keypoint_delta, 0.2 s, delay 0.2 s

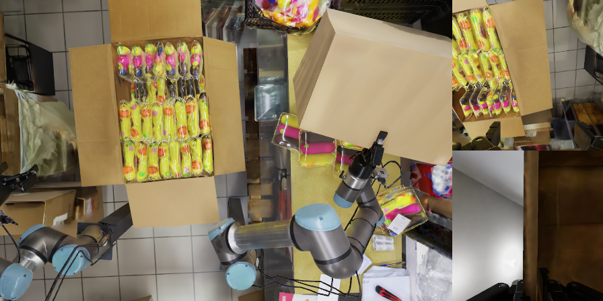R 490 973 11, 17 -56 81, 10 83 55, 14. L -629 922 -88, 3 87 49, -100 -1 9, 88. Camera 1491, -1 100 -4, 100 1 0

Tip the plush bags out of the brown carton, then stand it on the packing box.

R487459498509531522506510503
